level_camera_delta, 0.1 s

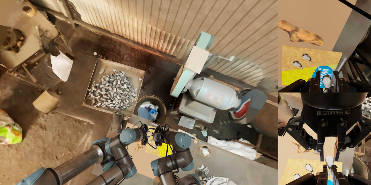R 107 1109 -55, -40 91 5, 8 -2 100, 12. L 69 1121 -51, 41 91 0, 1 0 100, 28. Camera 1234, 1 98 21, 100 -1 0

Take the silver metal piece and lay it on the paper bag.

R503503496500500500488 L460482527499496501505
